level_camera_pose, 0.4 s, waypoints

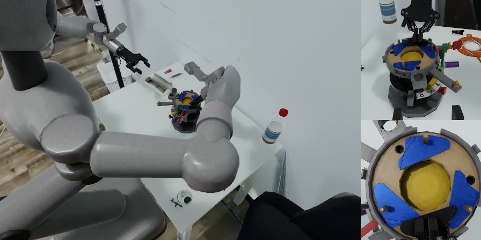R 61 712 659, -31 86 41, 79 0 62, 5. L -166 630 808, 79 31 -53, -56 0 -83, 50. Camera 878, 0 78 63, 100 0 0
R515678415469586541579500562005 L458658452579531447444500417050

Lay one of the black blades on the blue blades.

R515678415469586541579500561020 L458658452579531447444501417050
